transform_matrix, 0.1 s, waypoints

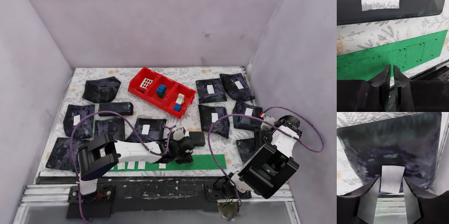R 173 -471 67, 29 -1 -96, -3 -100 0, 36. L 144 -148 32, 32 -50 -80, 1 -85 53, 6. Camera -126 -34 912, 52 -1 -85, -2 -100 0
right matrix: 0.958 -0.029 0.287 0.173 -0.027 -1.000 -0.010 -0.471 0.287 0.001 -0.958 0.067; gripper: 0.036
left matrix: 0.947 0.013 0.321 0.144 0.182 -0.847 -0.500 -0.148 0.266 0.532 -0.804 0.032; gripper: 0.006

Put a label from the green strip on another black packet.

right matrix: 0.948 0.003 0.320 0.178 0.001 -1.000 0.004 -0.474 0.320 -0.004 -0.948 0.067; gripper: 0.049
left matrix: 0.934 -0.005 0.358 0.147 0.157 -0.893 -0.421 -0.110 0.322 0.450 -0.833 0.091; gripper: 0.047
